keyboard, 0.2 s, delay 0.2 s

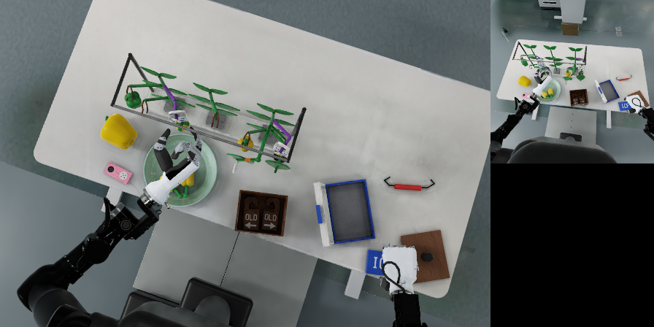R 363 1513 -66, -25 97 4, 15 0 99, 71, tips -27 103 191, -28 191 205, -38 125 157, -59 130 148, -79 136 140. L -157 1323 254, -9 -2 100, 100 -1 9, 46, tips 9 108 197, 10 187 203, 23 127 151, 45 133 146, 66 138 140. Camera 1560, 0 99 13, 100 0 0

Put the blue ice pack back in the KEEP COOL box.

R> d3 f2 l1 z6 L> z5
